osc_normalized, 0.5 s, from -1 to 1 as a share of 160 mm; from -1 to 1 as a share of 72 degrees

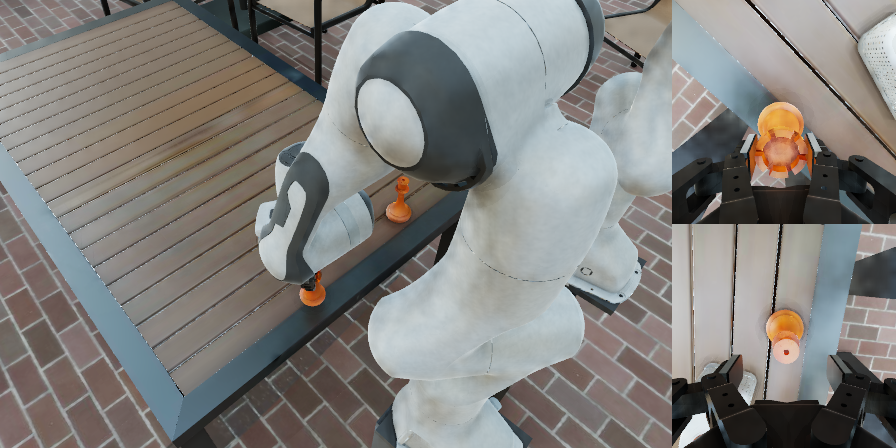R 373 -135 172, 0 1 -100, -100 -3 0, 70. L 343 205 119, 1 -1 -100, 65 -76 1, 39. Camera -70 570 937, 44 -47 -77, -73 -68 0

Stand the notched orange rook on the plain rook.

[0.000, 0.000, 0.000, 0.000, 0.000, 0.000, -0.65, 0.296, -0.345, 0.598, 0.001, -0.001, -0.254, 0.99]
